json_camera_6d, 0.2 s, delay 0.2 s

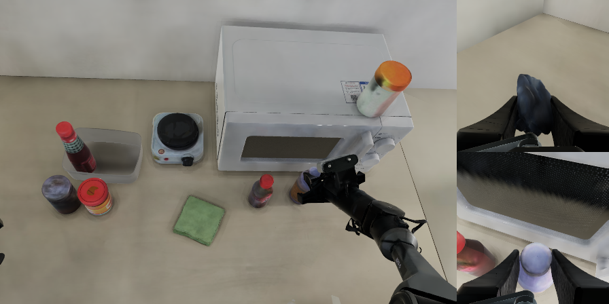R 206 55 842, -35 -32 88, 93 -27 27, 32. L -550 149 706, -59 -37 72, 78 -51 37, 28. Camera 881, 10 -48 -87
{"right": {"position": [0.206, 0.055, 0.842], "rotation": [-0.152, -0.908, -0.391, 0.925, -0.270, 0.266], "gripper": 0.032}, "left": {"position": [-0.550, 0.149, 0.706], "rotation": [-0.229, -0.774, -0.591, 0.777, -0.511, 0.368], "gripper": 0.028}}

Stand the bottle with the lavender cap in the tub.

{"right": {"position": [0.207, 0.054, 0.842], "rotation": [-0.156, -0.908, -0.389, 0.926, -0.272, 0.263], "gripper": 0.000}, "left": {"position": [-0.550, 0.149, 0.706], "rotation": [-0.230, -0.774, -0.590, 0.776, -0.512, 0.368], "gripper": 0.000}}
